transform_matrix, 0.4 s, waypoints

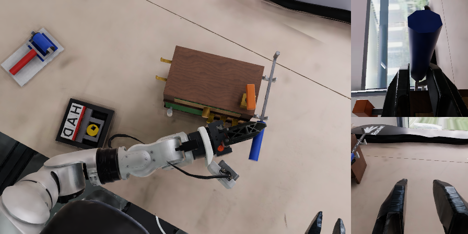R 236 -265 141, 96 18 -21, 18 -98 0, 30. L 328 -96 103, 72 -70 0, 1 1 -100, 16. Camera 146 -27 832, 17 10 -98, 50 -87 0
right matrix: 0.207 0.181 0.962 0.236 0.035 -0.984 0.177 -0.265 0.978 -0.003 -0.210 0.141; gripper: 0.030
left matrix: -0.696 0.010 0.718 0.328 -0.718 0.013 -0.696 -0.096 -0.016 -1.000 -0.001 0.103; gripper: 0.016

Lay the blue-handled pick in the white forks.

right matrix: 0.207 0.181 0.962 0.236 0.040 -0.983 0.176 -0.266 0.978 0.002 -0.211 0.141
left matrix: -0.699 -0.003 0.715 0.327 -0.715 -0.001 -0.699 -0.097 0.003 -1.000 -0.001 0.096; gripper: 0.000
